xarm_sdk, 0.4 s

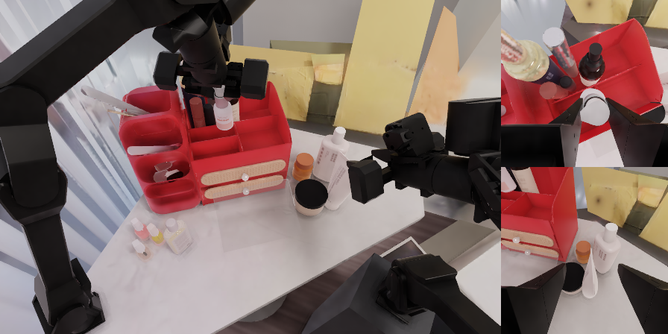R 205 -243 205, 74 34 -58, 41 -91 -1, 59. L 319 30 276, 46 -9 -88, -21 -98 0, 21. Camera -101 -10 571, 63 -3 -78, -5 -100 0
right.set_servo_cartesian([205.0, -242.6, 204.6, -178.8, -54.4, 23.0])
right.set_gripper_position(584)
left.set_servo_cartesian([319.4, 29.8, 276.4, -179.7, -27.8, -12.3])
left.set_gripper_position(206)

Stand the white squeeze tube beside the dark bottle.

right.set_servo_cartesian([212.9, -240.8, 188.3, -179.6, -54.2, 23.8])
right.set_gripper_position(453)
left.set_servo_cartesian([321.8, 28.4, 265.1, -179.9, -25.8, -12.3])
left.set_gripper_position(96)
